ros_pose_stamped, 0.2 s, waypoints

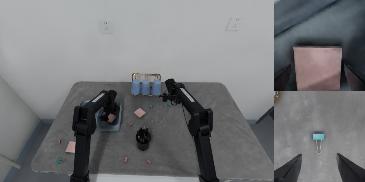R 541 -197 84, 38 -9 -92, -19 -98 2, 49. L 440 245 19, 3 11 -99, 90 -44 -2, 75. Camera -121 15 854, 71 4 -71, 3 -100 -2
right_pose: {position: {x: 0.5413, y: -0.1970, z: 0.0837}, orientation: {x: 0.975, y: -0.094, z: 0.197, w: 0.027}}
right_gripper: {position: 0.0486}
left_pose: {position: {x: 0.4402, y: 0.2448, z: 0.0194}, orientation: {x: -0.848, y: -0.528, z: -0.043, w: 0.037}}
left_gripper: {position: 0.0746}

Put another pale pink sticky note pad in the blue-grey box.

right_pose: {position: {x: 0.5414, y: -0.1970, z: 0.0837}, orientation: {x: 0.975, y: -0.094, z: 0.197, w: 0.027}}
right_gripper: {position: 0.0496}
left_pose: {position: {x: 0.4412, y: 0.2483, z: 0.0224}, orientation: {x: -0.846, y: -0.530, z: -0.049, w: 0.040}}
left_gripper: {position: 0.0753}
